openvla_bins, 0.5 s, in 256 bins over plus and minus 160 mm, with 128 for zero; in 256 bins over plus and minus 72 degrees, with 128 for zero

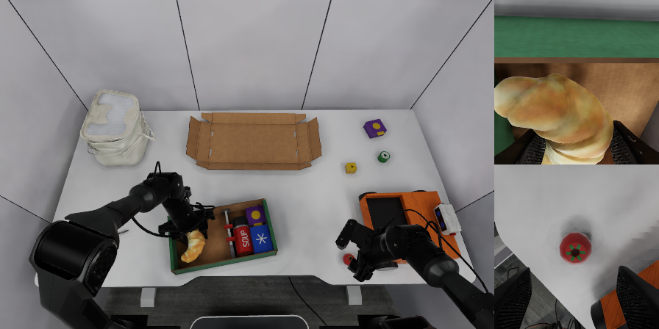R 286 238 766, -9 43 90, 60 -70 39, 64. L -141 197 817, 19 70 69, 96 -29 4, 49. Camera 856, 0 -49 -87

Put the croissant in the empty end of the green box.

128 128 128 128 128 128 165 128 133 136 128 128 128 119
